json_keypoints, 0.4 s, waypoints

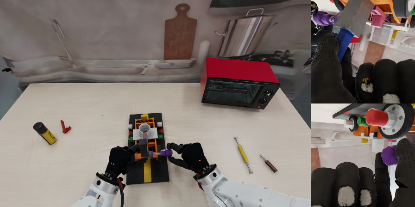R 396 -56 95, 17 88 -44, -86 -8 -50, 21, tips -3 -137 192, 3 -170 186, -4 -127 90, 6 -125 86, 10 -127 69. L 370 28 137, 27 -85 -46, 92 8 38, 10, tips -15 150 186, -14 161 176, -11 134 94, -1 132 79, 10 126 67. Camera 93 -15 699, 68 1 -73, 0 -100 -2
{"right": {"points": [376.0, -161.9, 147.3, 413.8, -54.2, 105.1, 378.7, -57.5, 84.7], "thumb": [-2.5, -137.4, 191.8], "index": [3.2, -170.5, 186.1], "middle": [-3.7, -127.0, 90.3], "ring": [6.4, -125.2, 85.7], "little": [10.2, -126.8, 69.3]}, "left": {"points": [337.8, 129.3, 192.5, 383.6, 29.2, 142.6, 356.1, 26.7, 131.2], "thumb": [-14.9, 149.5, 185.7], "index": [-14.5, 160.9, 176.1], "middle": [-11.0, 133.8, 94.4], "ring": [-1.4, 131.8, 79.4], "little": [9.8, 125.8, 67.1]}}

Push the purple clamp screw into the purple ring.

{"right": {"points": [375.3, -151.1, 147.0, 403.8, -44.2, 99.5, 386.5, -45.9, 89.5], "thumb": [-2.8, -137.3, 191.9], "index": [3.0, -170.8, 186.3], "middle": [-3.8, -127.0, 90.2], "little": [10.3, -126.7, 69.4]}, "left": {"points": [337.4, 129.0, 193.2, 378.6, 28.7, 140.8, 360.1, 27.1, 133.2], "thumb": [-14.9, 149.6, 185.7], "middle": [-10.9, 133.8, 94.4]}}
